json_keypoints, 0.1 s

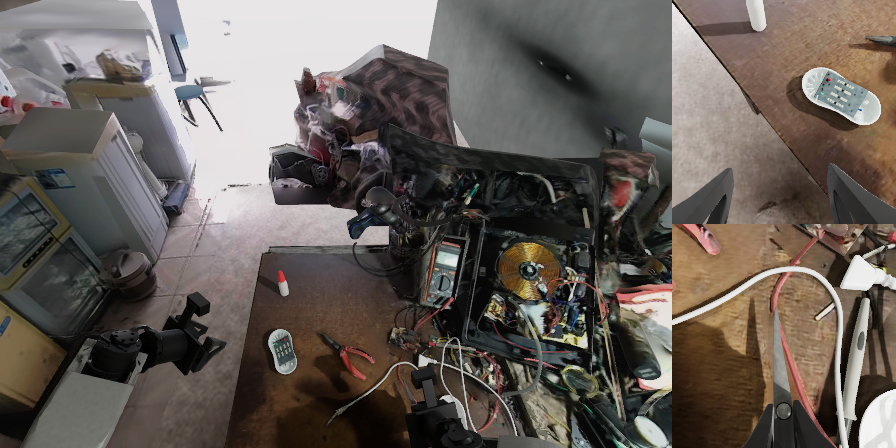R 389 -114 38, 59 13 -80, 22 -98 1, 11. L 496 331 148, 52 -42 -75, -62 -78 1, 59. Base. Camera 156 62 827, 71 0 -70, 0 -100 0
{"right": {"points": [318.5, -129.0, 133.7, 385.3, -98.5, 37.5, 392.3, -129.1, 37.7]}, "left": {"points": [433.7, 381.5, 237.1, 471.2, 300.0, 148.2, 520.2, 361.8, 147.2]}, "base": [0.0, 0.0, 0.000]}

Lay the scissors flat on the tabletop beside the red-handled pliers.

{"right": {"points": [319.0, -127.3, 135.3, 387.5, -101.8, 39.6, 391.9, -121.3, 39.6]}, "left": {"points": [433.7, 381.3, 237.1, 471.0, 299.7, 148.0, 520.3, 362.2, 147.0]}}
